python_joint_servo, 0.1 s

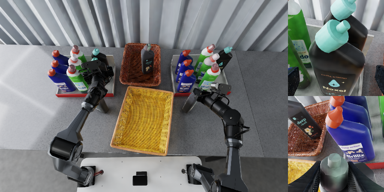R joints -17 70 -61 47 45 -31, 355 -283 231, 81 33 -49, 9 -89 -45, 31. L joints -20 105 -86 52 36 -66, 513 223 192, 83 22 -51, 26 -97 -1, 99. Camera -4 -8 926, 44 -1 -90, -2 -100 1
right.servo_j([-0.297, 1.225, -1.060, 0.829, 0.791, -0.542])
right.gripper.move(0.031)
left.servo_j([-0.341, 1.825, -1.508, 0.916, 0.626, -1.158])
left.gripper.move(0.099)

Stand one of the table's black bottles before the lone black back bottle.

right.servo_j([-0.295, 1.220, -1.168, 0.772, 0.851, -0.463])
right.gripper.move(0.000)
left.servo_j([-0.341, 1.831, -1.518, 0.905, 0.636, -1.152])
